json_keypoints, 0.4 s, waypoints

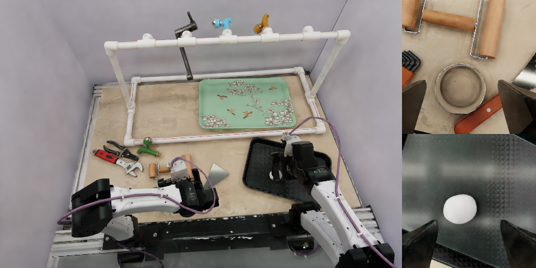R 192 -287 70, 58 4 -81, 7 -100 -1, 76. L 154 114 91, 76 19 -62, 25 -97 1, 90. Camera -155 42 971, 51 -2 -86, -7 -100 -2
{"right": {"points": [122.8, -292.7, 167.9, 189.0, -239.5, 70.5, 195.7, -335.2, 70.0]}, "left": {"points": [62.8, 90.3, 165.5, 167.8, 60.3, 91.2, 140.0, 166.9, 90.6]}}

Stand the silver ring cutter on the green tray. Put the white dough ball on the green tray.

{"right": {"points": [112.0, -290.8, 170.8, 170.0, -238.0, 68.0, 177.9, -333.9, 68.2]}, "left": {"points": [46.2, 74.0, 165.5, 150.3, 51.4, 87.4, 116.2, 156.1, 89.3]}}
